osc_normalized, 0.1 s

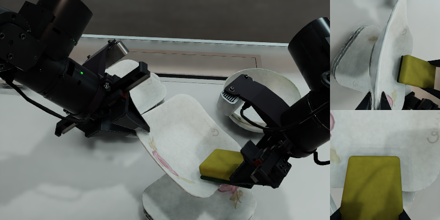R 276 -118 171, 3 50 -87, 83 -50 -26, 47. L 311 36 200, 12 -66 -74, 4 -75 66, 9. Camera -25 -28 609, 67 5 -74, 8 -100 0

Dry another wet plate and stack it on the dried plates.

[0.050, 0.066, 0.014, -0.008, 0.005, -0.002, 0.95, 0.004, 0.005, -0.003, 0.000, 0.000, 0.000, 1.00]
